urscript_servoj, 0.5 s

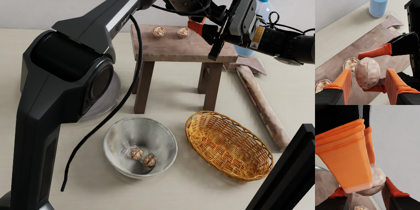R joints 5 107 -66 -63 -53 22, 428 -27 275, 50 87 -2, 78 -43 46, 36. L joints -35 107 -108 -7 51 5, 415 -13 298, 54 -47 -70, -63 -78 3, 40. Camera -263 201 704, 68 -18 -71, -11 -98 14
servoj([0.0882, 1.8757, -1.1501, -1.1066, -0.9185, 0.3872]) # right
rq_move(164) # right
servoj([-0.6127, 1.8588, -1.8843, -0.1268, 0.8896, 0.0923]) # left
rq_move(152) # left

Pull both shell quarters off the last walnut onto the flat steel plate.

servoj([0.0854, 1.8745, -1.1474, -1.1108, -0.9339, 0.3817]) # right
rq_move(181) # right
servoj([-0.6127, 1.8588, -1.8877, -0.1268, 0.8896, 0.0923]) # left
rq_move(154) # left
